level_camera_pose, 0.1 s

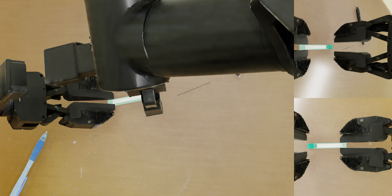R -141 819 229, -9 100 -1, -13 0 99, 21. L -222 830 218, 80 60 10, 13 0 -99, 10. Camera 846, -17 95 25, 98 18 0
R465705307491600499487500599021 L444708305580560510513500401010

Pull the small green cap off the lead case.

R464706307492600499486499599021 L444708305580560510513500401006
